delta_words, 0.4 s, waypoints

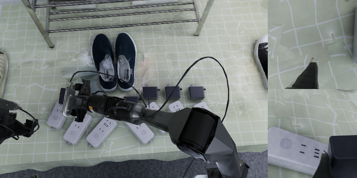R -226 753 287, -77 51 38, 18 -39 90, 56. L -365 745 208, 14 83 53, 97 0 -26, 74. Camera 854, 0 92 39, 100 0 0

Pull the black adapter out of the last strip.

R left 7 up 10 away 4 tipaway 10 ccw 4 tipright 9 close 6 L left 54 up 23 away 36 tipaway 6 ccw 3 tipright 2 open 1
